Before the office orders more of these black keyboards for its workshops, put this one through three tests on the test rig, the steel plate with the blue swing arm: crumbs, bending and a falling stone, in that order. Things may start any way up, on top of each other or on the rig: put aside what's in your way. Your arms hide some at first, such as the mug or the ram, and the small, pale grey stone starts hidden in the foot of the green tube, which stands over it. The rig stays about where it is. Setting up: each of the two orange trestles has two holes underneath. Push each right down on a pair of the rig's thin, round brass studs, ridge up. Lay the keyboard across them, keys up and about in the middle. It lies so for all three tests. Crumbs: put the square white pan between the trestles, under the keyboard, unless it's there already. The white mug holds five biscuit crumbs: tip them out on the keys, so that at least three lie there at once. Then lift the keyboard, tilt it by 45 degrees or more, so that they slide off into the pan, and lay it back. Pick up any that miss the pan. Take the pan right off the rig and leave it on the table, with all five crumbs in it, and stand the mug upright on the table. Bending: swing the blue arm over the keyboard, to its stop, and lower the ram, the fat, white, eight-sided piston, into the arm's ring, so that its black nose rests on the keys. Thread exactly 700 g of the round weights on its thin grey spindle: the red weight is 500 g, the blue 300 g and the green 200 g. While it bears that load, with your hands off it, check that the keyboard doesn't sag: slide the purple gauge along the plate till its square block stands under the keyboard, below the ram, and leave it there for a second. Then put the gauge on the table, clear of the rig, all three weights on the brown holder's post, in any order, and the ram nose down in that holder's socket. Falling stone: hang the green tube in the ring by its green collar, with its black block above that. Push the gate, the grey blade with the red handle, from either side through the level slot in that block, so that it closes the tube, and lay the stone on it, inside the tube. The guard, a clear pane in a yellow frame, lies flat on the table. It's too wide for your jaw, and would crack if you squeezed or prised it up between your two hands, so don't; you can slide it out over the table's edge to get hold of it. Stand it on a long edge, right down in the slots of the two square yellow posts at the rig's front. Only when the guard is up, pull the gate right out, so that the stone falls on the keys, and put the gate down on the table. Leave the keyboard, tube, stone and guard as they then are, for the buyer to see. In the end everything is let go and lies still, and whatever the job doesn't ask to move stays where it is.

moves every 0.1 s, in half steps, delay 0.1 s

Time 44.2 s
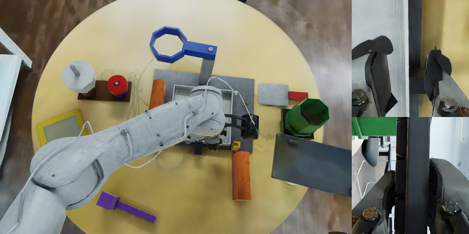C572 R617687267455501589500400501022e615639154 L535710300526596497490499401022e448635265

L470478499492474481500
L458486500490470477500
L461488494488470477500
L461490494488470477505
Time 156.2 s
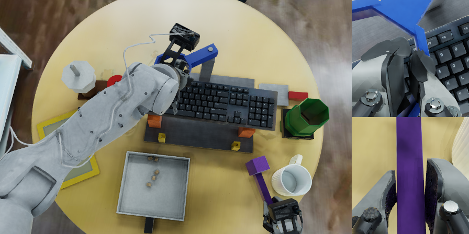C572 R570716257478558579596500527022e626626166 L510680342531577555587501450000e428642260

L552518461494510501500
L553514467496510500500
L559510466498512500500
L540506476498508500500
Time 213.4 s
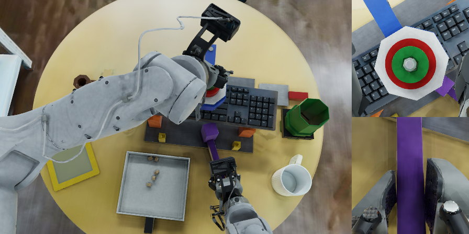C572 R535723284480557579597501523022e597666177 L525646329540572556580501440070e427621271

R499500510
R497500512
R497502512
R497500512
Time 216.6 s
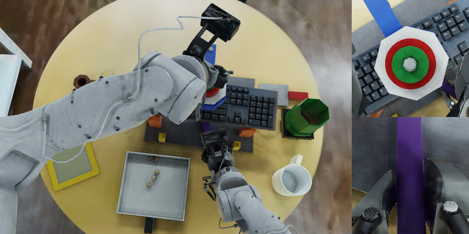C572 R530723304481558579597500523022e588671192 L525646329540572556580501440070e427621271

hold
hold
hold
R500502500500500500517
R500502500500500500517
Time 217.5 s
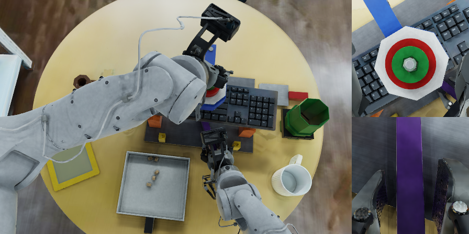C572 R530723305481557579597501523037e588671192 L525646329540572556580501440070e427621271

hold
hold
hold
hold
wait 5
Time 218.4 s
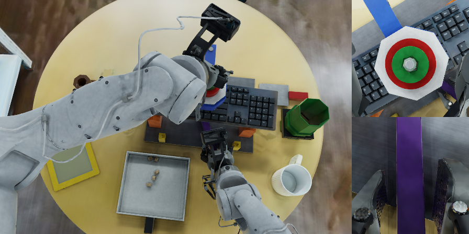C572 R530723305481558579597501523037e588671192 L525646329540572556580501440070e427621271

hold
hold
hold
hold
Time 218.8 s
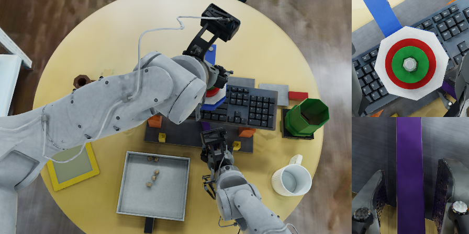C572 R530723305481558579597501523037e588671192 L525646329540572556580501440070e427621271

hold
hold
R500500500500500500463
R500500500500500500463
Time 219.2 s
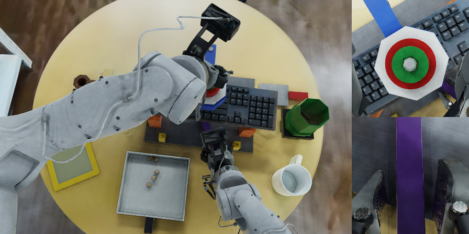C572 R530723305481558579597501523024e588671192 L525646329540572556580501440070e427621271

R500500500500500500475
R500500500500500500479
R500500500500500500479
R500500500500500500479
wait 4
R506500477
R510500455
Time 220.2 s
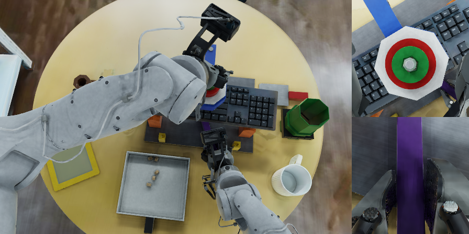C572 R530723304481558579597501523022e589671191 L525646329540572556580501440070e427621271

R513502443
R513500443
R515500442
R517500444
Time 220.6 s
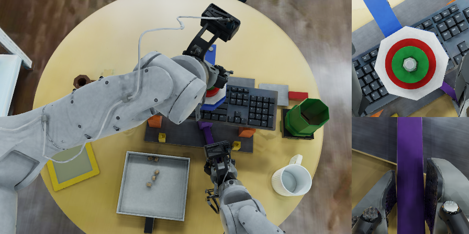C572 R532723292480558579597501524022e594669183 L525646329540572556580501440070e427621271

R517500444
R517500444
R515500442
R517498442
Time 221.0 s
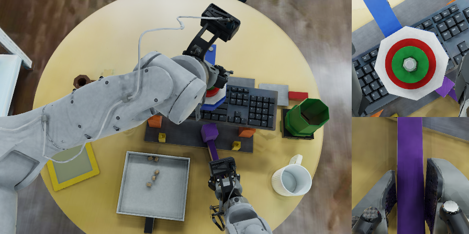C572 R535723282480558579597501524022e598665176 L525646329540572556580501440070e427621271

R518484440500498500490
R520472438500496500490
R514474434502484500490
R509486427500472500490
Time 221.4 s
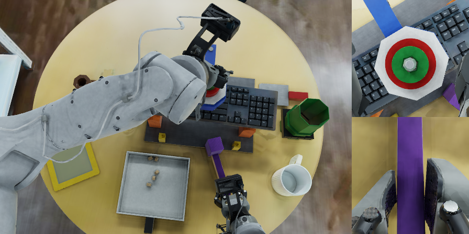C572 R538720269476557578596501529022e606657168 L525646329540572556580501440070e427621271

R509496451500480498490
R508496453500480498490
R503494443502470500490
R507500429500466498490
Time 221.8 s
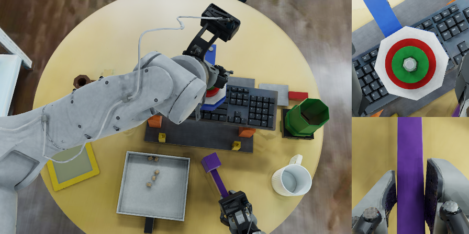C572 R538719257462557572589501546022e615646166 L525646329540572556580501440070e427621271

R509500431500466498490
R504498457500480500490
R505500463500482500490
R500498458500478500490
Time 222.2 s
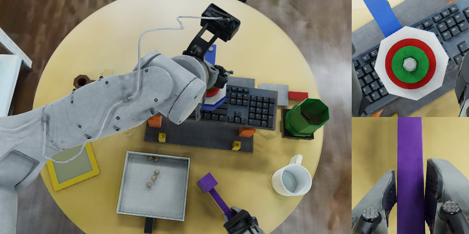C572 R540719247451558565580500560022e622637166 L525646329540572556580501440070e427621271

R504502455500478498490
R501500474500488500490
R500510484500492500490
R501516486500494500490
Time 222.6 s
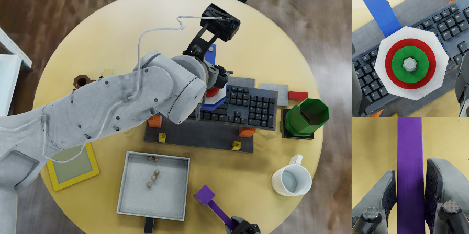C572 R540719241443558559572500569022e624632167 L525646329540572556580501440070e427621271

R503518488500494500490
R499514490
R499512492502496500490
R499508494
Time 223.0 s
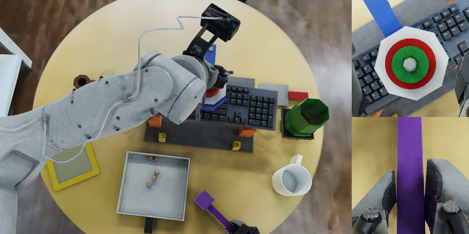C572 R540723238441558557570500572022e624633167 L525646329540572556580501440070e427621271

R500510496
R498512498
R498510500
R500504502
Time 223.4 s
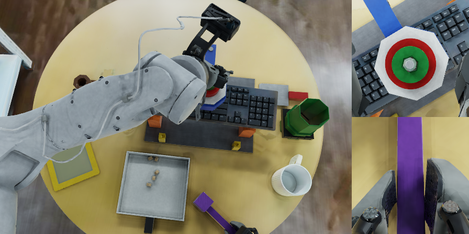C572 R540725238441557557569500572022e623634167 L525646329540572556580501440070e427621271

hold
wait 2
L502520504500512498500
L507542505500526496500
L501560508498528496500
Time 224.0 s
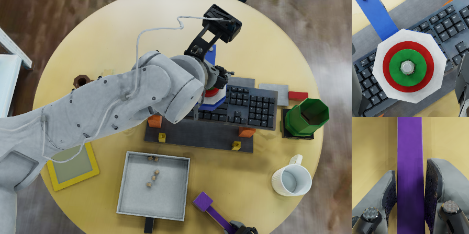C572 R540725238441557557569500572022e623634167 L526647330545571554576501435070e426622270

L501556508498526496500
L499538506498516498500
L499530506500508500500
L504528504500506498500
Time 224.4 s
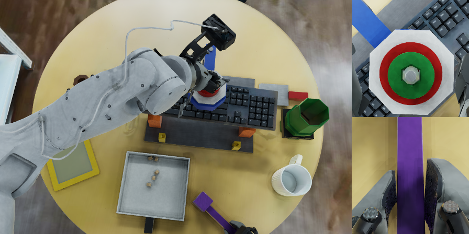C572 R540725238441557557569500572022e623634167 L527656331554571545565499424070e423627268

L502532504498504500500
L500524502498504500500
L504518500
L504518500
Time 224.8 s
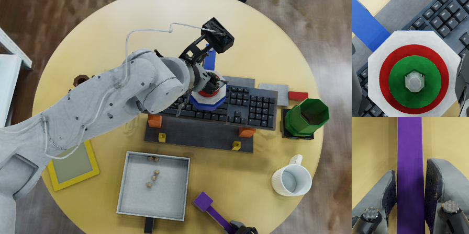C572 R540725238441557557569500572022e623634167 L527661332556570544563499422070e423628267

L504518500
L504518500
L504518500
L502514498
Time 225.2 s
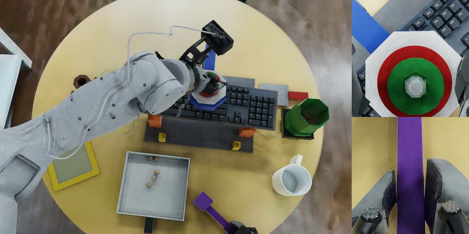C572 R540725238441557557569500572021e623634167 L527664332556570544563498422070e424629267

L502508498500500500460
L502504498500500500460
L502504498500500500460
L500504500500500502460
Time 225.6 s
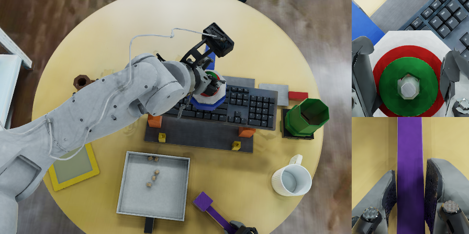C572 R540725238441557557569500572021e623634167 L528664332556570543562498422047e424630267

L500504500500500502460
L498504500500500500460
hold
hold
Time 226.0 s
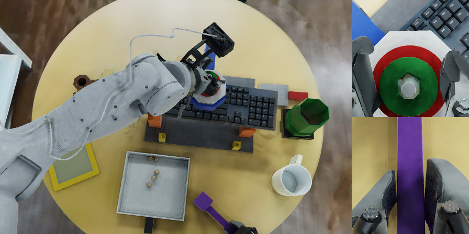C572 R540725238441557557569500572021e623634167 L528664332556570544562498422047e424630267

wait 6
L500498500
L500494500
L500490502
L500486502
L502482502
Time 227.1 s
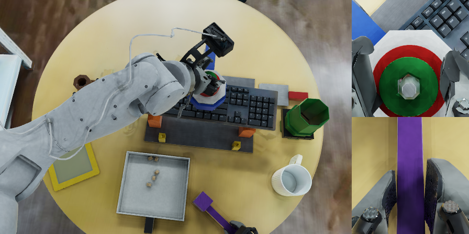C572 R540725238441557557569500572021e623634167 L528664332556571543562498422047e424630267

L502476502
L502474504
L502474504
L502474502
